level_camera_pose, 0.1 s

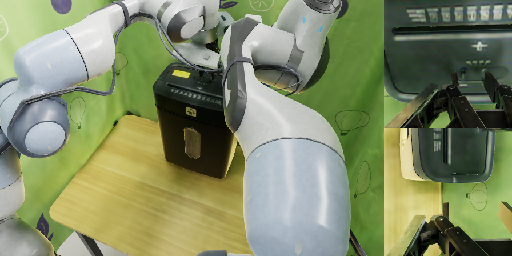R 186 485 654, -8 85 51, 32 -47 82, 66. L 53 569 790, 10 97 21, -92 1 40, 39. Camera 1001, 0 72 69, 100 0 0
R546621413492585551532453582066 L513642448510597521408501540039

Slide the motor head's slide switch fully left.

R546621413493585551532453582066 L517643451509598520408500539040
